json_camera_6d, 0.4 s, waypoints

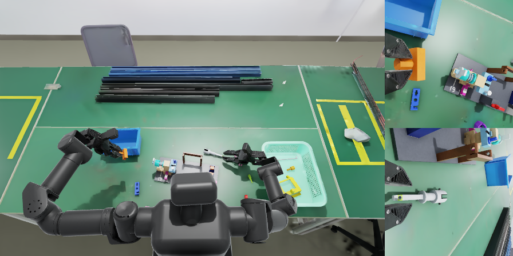R 208 174 1478, -82 2 58, 35 -78 52, 29. L -393 137 1247, 40 40 82, 23 82 -52, 20. Camera 1384, -1 -54 -84
{"right": {"position": [0.208, 0.174, 1.478], "rotation": [-0.461, -0.622, -0.633, 0.349, -0.783, 0.515], "gripper": 0.029}, "left": {"position": [-0.393, 0.137, 1.247], "rotation": [0.885, -0.400, -0.240, 0.233, 0.825, -0.515], "gripper": 0.020}}

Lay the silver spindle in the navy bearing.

{"right": {"position": [0.208, 0.174, 1.477], "rotation": [-0.461, -0.621, -0.633, 0.350, -0.783, 0.514], "gripper": 0.028}, "left": {"position": [-0.396, 0.154, 1.270], "rotation": [0.882, -0.410, -0.233, 0.242, 0.817, -0.523], "gripper": 0.000}}
